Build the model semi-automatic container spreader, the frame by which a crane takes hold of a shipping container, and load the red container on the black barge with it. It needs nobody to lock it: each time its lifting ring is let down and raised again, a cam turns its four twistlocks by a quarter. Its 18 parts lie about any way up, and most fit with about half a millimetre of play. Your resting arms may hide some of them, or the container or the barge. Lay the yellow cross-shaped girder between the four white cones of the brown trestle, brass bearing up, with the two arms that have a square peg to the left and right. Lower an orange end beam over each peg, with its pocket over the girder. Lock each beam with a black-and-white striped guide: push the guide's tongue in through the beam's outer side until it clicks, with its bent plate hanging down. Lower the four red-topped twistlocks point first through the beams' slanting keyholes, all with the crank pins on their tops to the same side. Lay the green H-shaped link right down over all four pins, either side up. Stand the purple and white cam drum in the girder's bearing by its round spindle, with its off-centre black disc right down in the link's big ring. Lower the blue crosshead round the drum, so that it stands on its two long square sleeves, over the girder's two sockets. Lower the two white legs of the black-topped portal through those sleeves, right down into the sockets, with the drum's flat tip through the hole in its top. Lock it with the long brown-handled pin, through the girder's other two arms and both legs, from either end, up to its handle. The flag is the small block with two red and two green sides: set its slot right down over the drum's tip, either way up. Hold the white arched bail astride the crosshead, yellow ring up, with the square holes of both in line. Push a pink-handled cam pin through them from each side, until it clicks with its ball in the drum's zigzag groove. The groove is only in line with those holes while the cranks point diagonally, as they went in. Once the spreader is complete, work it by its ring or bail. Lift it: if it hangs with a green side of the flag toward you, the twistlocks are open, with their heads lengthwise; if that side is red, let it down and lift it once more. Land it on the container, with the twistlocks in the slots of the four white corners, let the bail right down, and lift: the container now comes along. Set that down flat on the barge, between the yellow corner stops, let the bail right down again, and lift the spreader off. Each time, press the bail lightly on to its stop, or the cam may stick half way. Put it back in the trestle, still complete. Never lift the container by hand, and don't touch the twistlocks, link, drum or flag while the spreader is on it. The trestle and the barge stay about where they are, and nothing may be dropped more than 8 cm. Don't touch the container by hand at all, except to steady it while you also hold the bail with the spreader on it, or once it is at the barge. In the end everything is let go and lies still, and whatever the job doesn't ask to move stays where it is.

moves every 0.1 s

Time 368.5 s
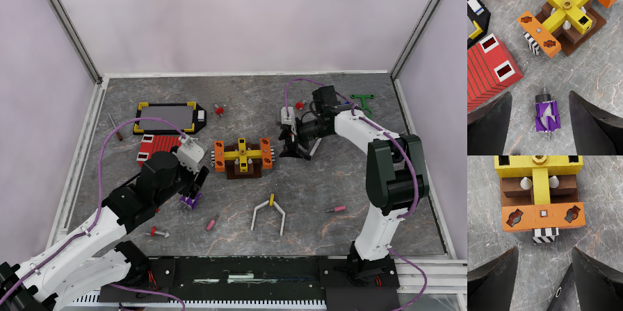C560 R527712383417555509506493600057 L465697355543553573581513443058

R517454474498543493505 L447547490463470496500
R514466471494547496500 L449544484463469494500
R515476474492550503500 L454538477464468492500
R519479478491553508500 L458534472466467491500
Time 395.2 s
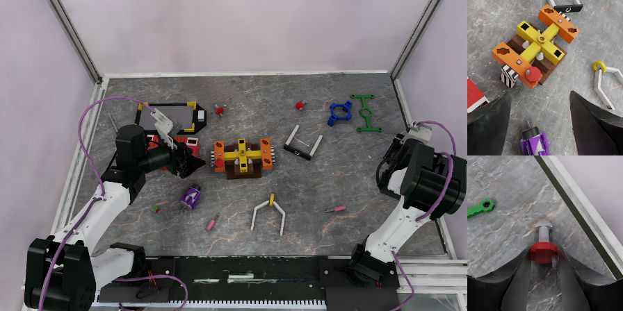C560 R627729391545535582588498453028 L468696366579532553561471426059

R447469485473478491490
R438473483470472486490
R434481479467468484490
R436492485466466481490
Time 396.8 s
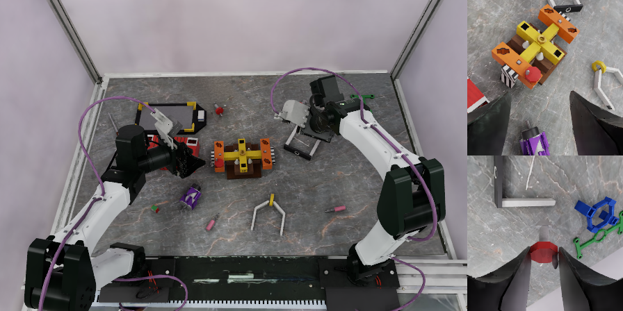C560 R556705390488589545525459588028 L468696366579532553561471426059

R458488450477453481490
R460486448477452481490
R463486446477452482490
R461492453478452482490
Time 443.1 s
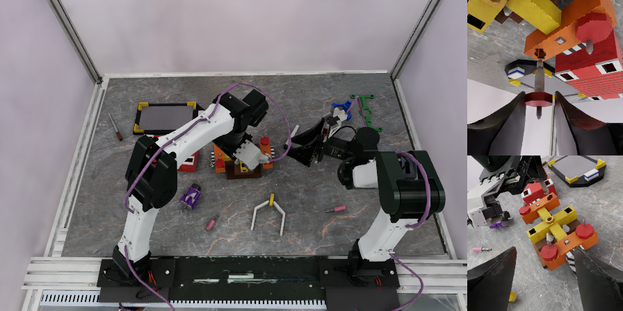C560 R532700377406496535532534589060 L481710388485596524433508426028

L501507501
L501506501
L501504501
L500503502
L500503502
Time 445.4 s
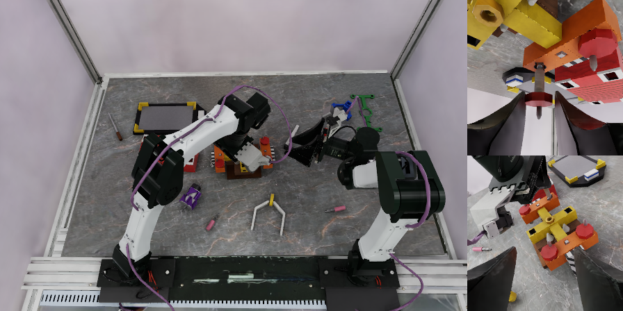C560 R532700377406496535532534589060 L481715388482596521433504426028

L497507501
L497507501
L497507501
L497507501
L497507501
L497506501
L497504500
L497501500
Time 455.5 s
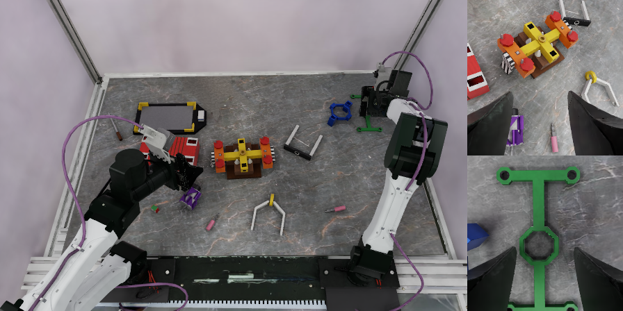C560 R613734433503570572600500496060 L467687354562531572578471445055

R494507508
R495505507
R495503505
R495501504
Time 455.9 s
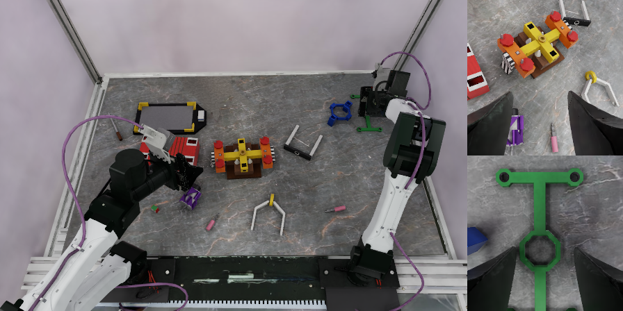C560 R613735434503570571600500497060 L467687354562531572578471445055

R495501504
R495501504
R495500503
R495501503
R497501502
hold
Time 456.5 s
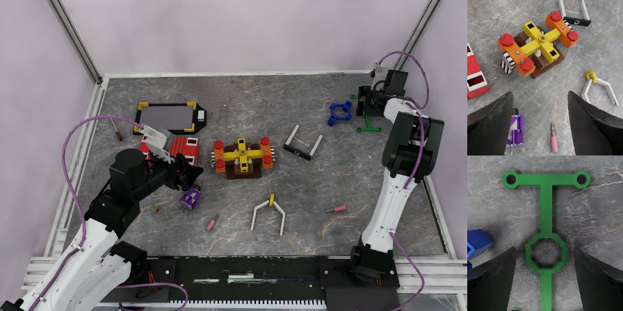C560 R611736435502570571600500497060 L467687354562531572578471445055

hold
R502499501
R502499501
R502499501
hold
R501499500500499500469
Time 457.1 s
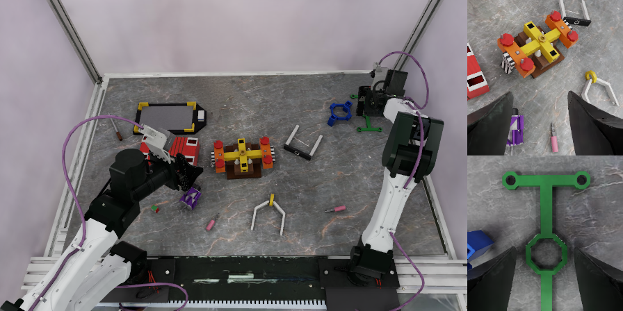C560 R611736435502570571600501497056 L467687354562531572578471445055

R501499500500499500469
R501499500500499500478
R501500499500499500487
R501500499500499500487
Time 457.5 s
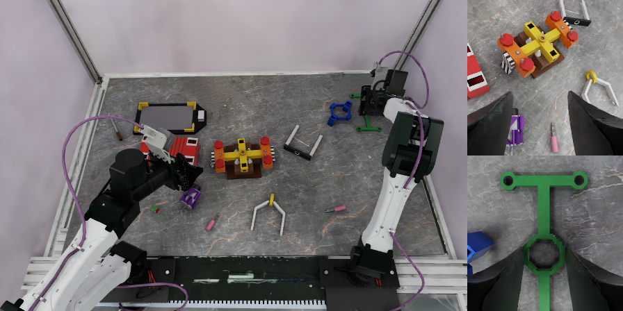C560 R611735436502570572600501497043 L467687354562531572578471445055

R500500499500499500487
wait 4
R498497493496499501490
R498493486493499502490
R492473485492497501490
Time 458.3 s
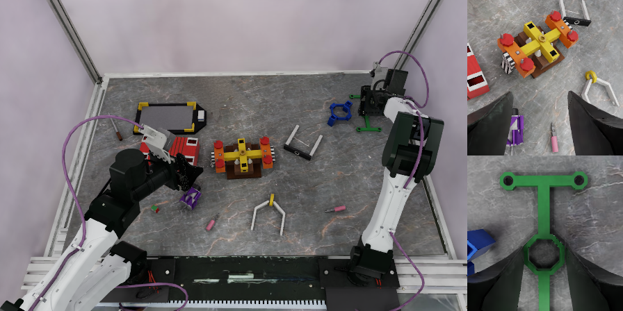C560 R611735435501571570600501498043 L467687354562531572578471445055

R487453487493495501490
R462445490495486500490
R440438494498477499490
R416445493499469498490
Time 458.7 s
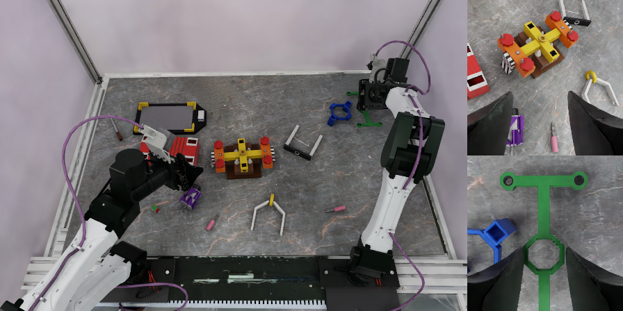C560 R603726434493575566600501508043 L467687354562531572578471445055

R401455491499464498490
R400465483498463499490
R407471476497464499490
R414469470497465499490
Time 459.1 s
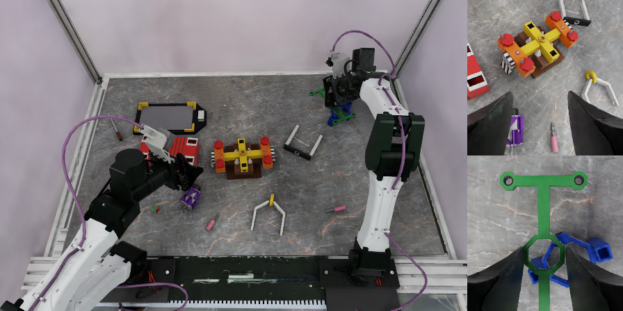C560 R573720433471577557590501544043 L467687354562531572578471445055

R416465467499465500490
R416461463500464501490
R415460458501463502490
R417460453501463502490
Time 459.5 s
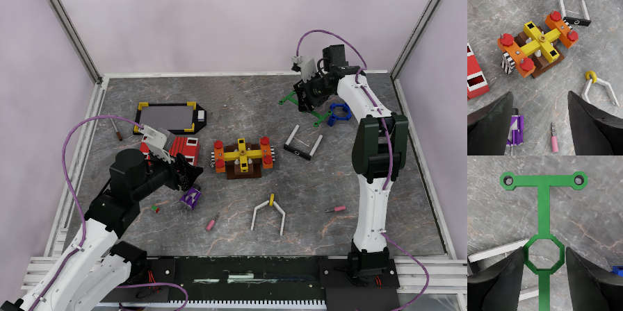C560 R547715425453577543570502572043 L467687354562531572578471445055

R419461448501464502490
R423462443501464503490
R425462440502464504490
R428467438503464505490
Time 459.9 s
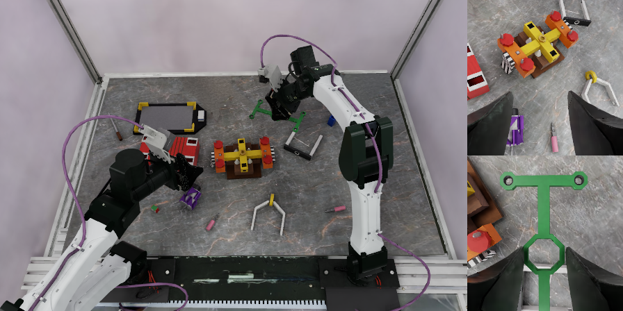C560 R523710412440576524540503591043 L467687354562531572578471445055

R429471437504464506490
R431477438506465508490
R433483439506465509490
R450494447504473507490
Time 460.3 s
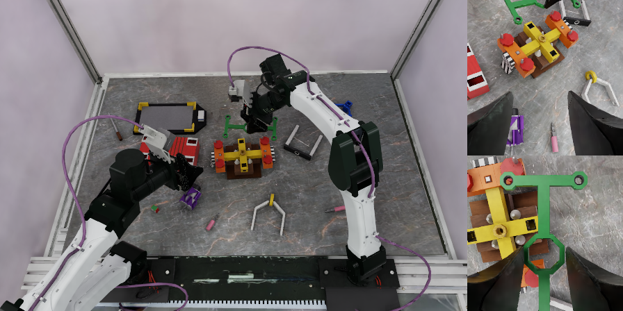C560 R503707399432573508511499599043 L467687354562531572578471445055

R465501459503479506490
R484508467500488503490
R495509472497492502490
R500502480498496501490
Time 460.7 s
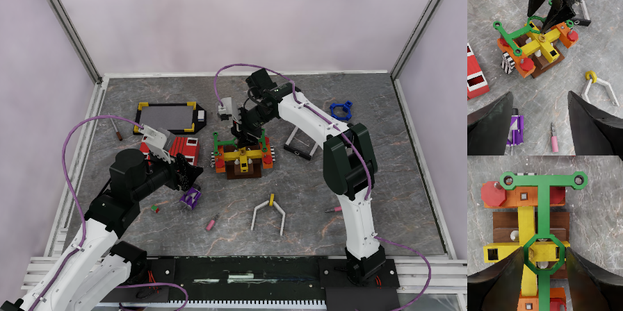C560 R494713389430572496495500600043 L467687354562531572578471445055

R501493485499497502490
R500488488499498502490
R501488487499498502490
R501488487
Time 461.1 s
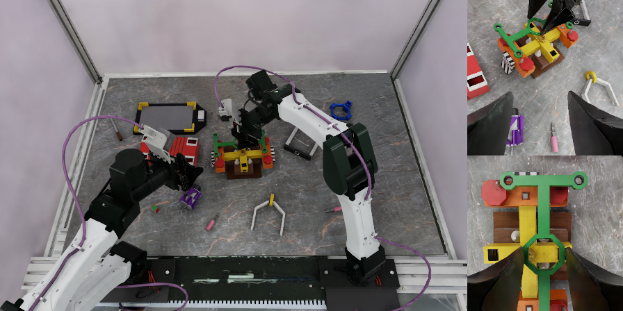C560 R494714388430571496494500600043 L467687354562531572578471445055

R501488487
R500489489
R500492492
R500498493
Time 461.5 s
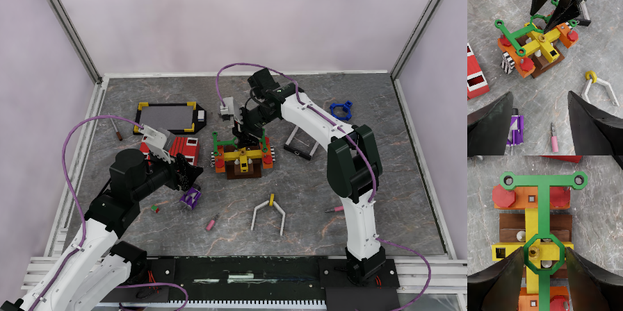C560 R494710387428569496493498600043 L467687354562531572578471445055

R501504494
R501506495
R501504498
R501503500
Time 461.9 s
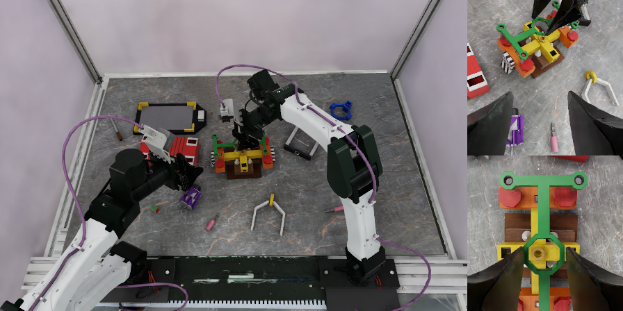C560 R494710385429570494492500600043 L467687354562531572578471445055

R500502501
R500502501
R500502502
R500502502
R500502502
R500501502
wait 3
R500503503
R501505505502500501490
R502507504501500500490
R502509502
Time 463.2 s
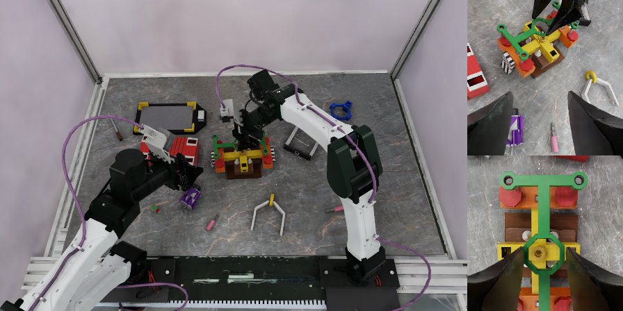C560 R495711385429570494492500600043 L467687354562531572578471445055

R502509501
R502509501
R501506503
R500504504
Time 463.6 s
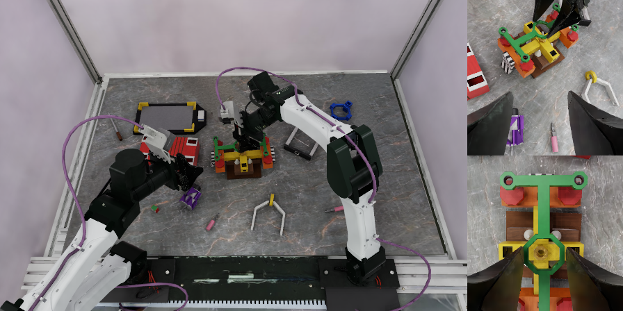C560 R495712384429570493491501600043 L467687354562531572578471445055

R500503504
R501503504
R501503503
R500503502
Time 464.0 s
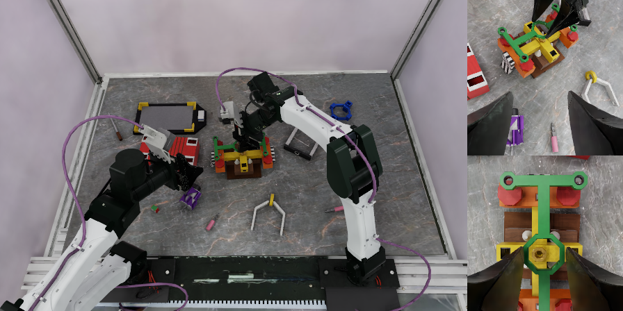C560 R495713385429570494491500600043 L467687354562531572578471445055

R500501501
hold
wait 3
R500503501
R499505503501501501490
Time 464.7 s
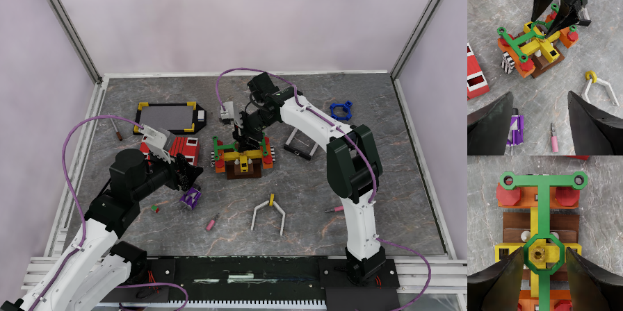C560 R494713385429570494491500600043 L467687354562531572578471445055

R499506503
R500508501
R500507500499501500490
R501505499
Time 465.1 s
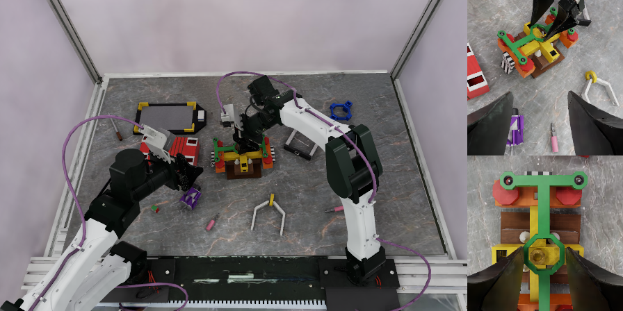C560 R495716385428570494491499600043 L467687354562531572578471445055

R500503500
R501502500
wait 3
R500502502
R499504503501501500490
R500506502
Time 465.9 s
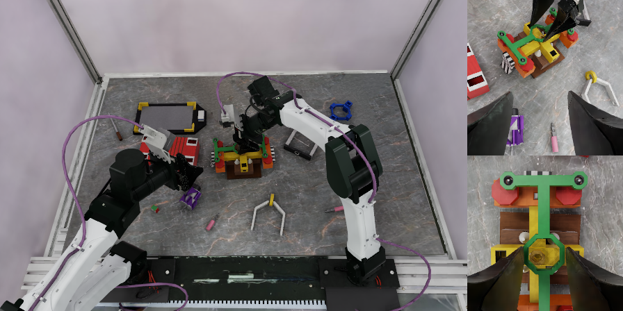C560 R495716385428570494491499600043 L467687354562531572578471445055

R501508501500501499490
R501506501
R500503501
R500503501
R500503501
R500503501
R500503501
R500503501
R500503501
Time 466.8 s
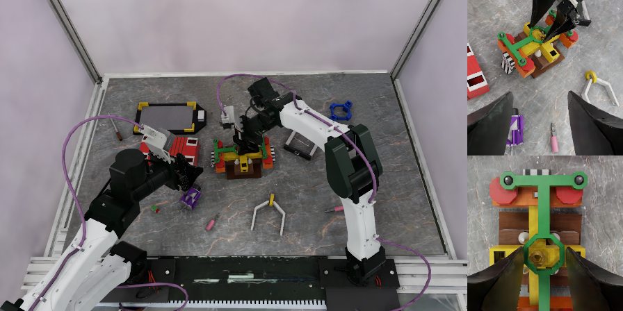C560 R495717385428569495492499600043 L467687354562531572578471445055

R501503501
R501503501
R501503501
R501503500
R501503500
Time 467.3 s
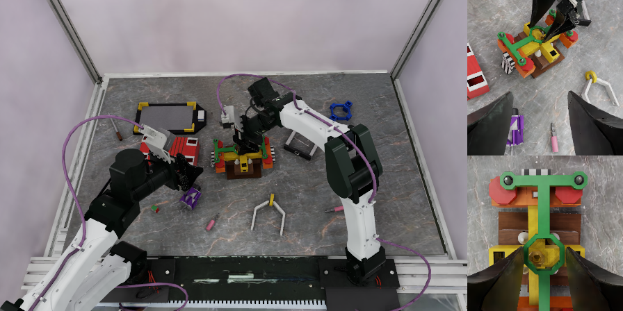C560 R495717385428570495492499600043 L467687354562531572578471445055

R500501500500500500533 L498495499499500503500
R500500500500500500533 L496491499498499506500
R500500500500500500528 L493471500500498508500
L491455501503497509500
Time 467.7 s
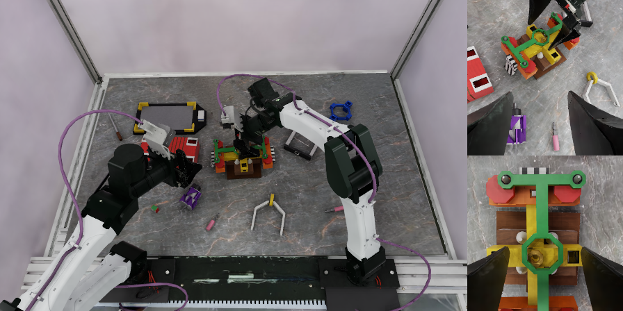C560 R495718386429570496493498600075 L466681355561532573579474445055

R505494500500501501500 L488439498506496510500
R510489501500502501500 L486434496508495511500
R522481498499506501500 L483433491508494511500
R533470498499509501500 L479434488507494512500
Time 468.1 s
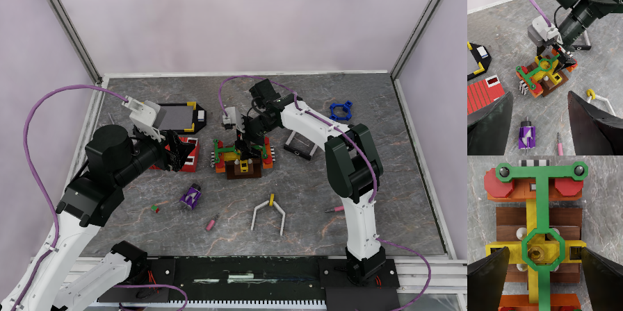C560 R498720385429571496495501600075 L464655355557525578582487444055

R537459491494520498500 L477440485506494511500
R534447487490528496500 L476445484506494510500
R511456476482534493500 L480456485506495507500
R492473468474537490500 L485463488506496504500
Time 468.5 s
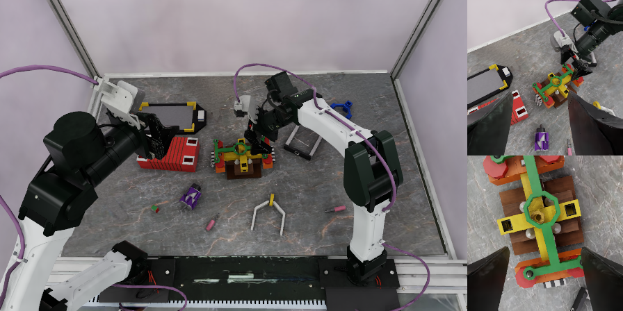C560 R506710384433574508520508598075 L459632351553516583585497447055

R478490462469540487495 L490481492503497503500
R470495461468542486495 L494494496500498503500
R469495466471545486500 L496506499497498503500
R472497469474548486500 L497509500496498503500
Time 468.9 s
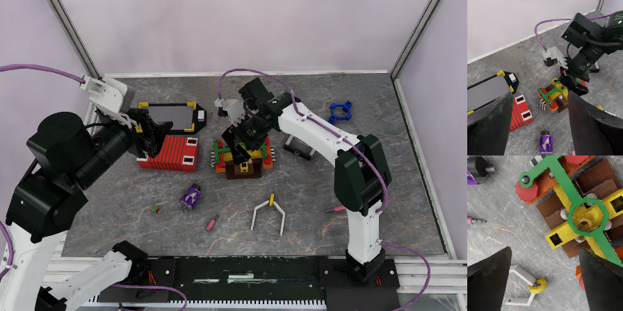C560 R496709373446584508554527579070 L458628350552513585585499448055

R472498472477551487500 L497506499497499502500
R469498473481552489500 L497504498
R464501476485553492500 L497503498
R461504479489554494500 L499501498
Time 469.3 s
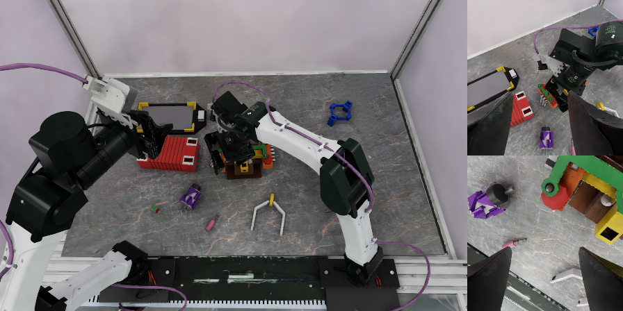C560 R484712364461591513585531543070 L457629349551516584585500448055

R460508482492554496500
R461510483495555497500
R463510484498555499500
R463509485500555501500
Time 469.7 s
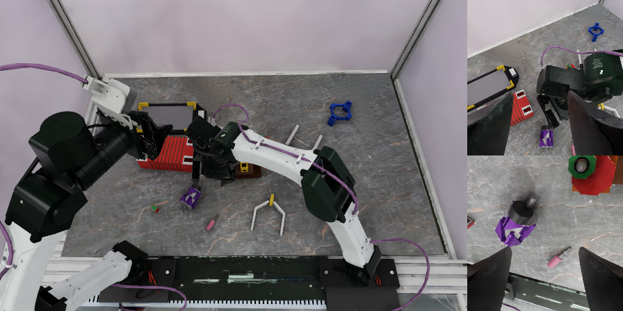C560 R472719355474594522596527498070 L457629349551516584585500448055

R466506486503551504500
R468504487505547505500
R476501490505536505500
R481498493505526504500
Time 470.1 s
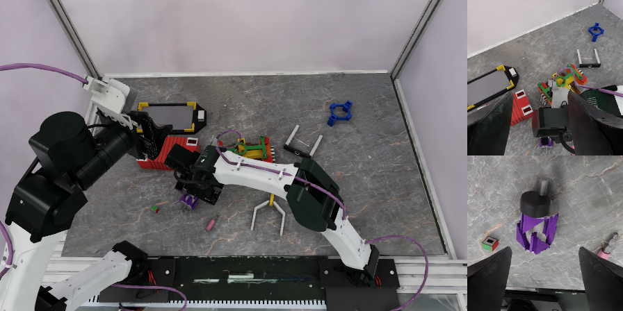C560 R463724347483594531588528463070 L457629349551516584585500448055

R489494500505517503500
R494490505505511502500
R497488508504507501500
R498488507504504501500
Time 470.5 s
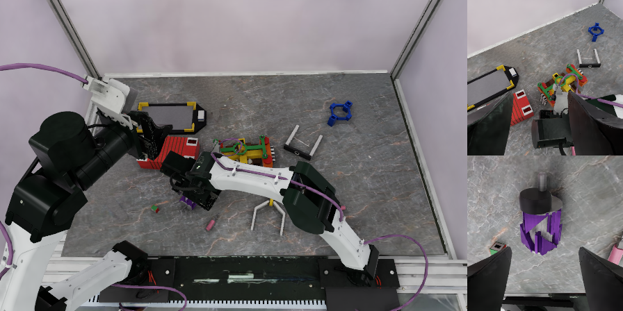C560 R461725347485593534583531454070 L457629349551516584585500448055

R498489505503502501500
R500490504503502500500
R500491503503501500500
R500492502
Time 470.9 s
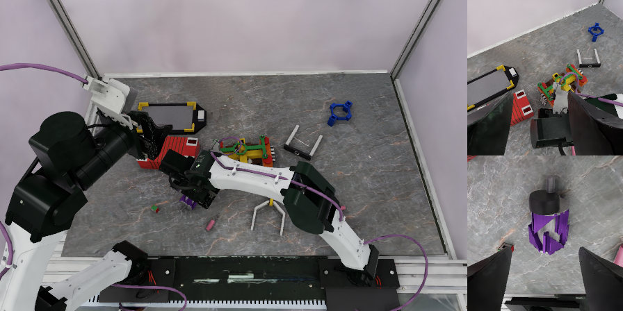C560 R460723348485592537582532453070 L457629349551516584585500448055

R502496499
R502498498
R501498497
R500498498
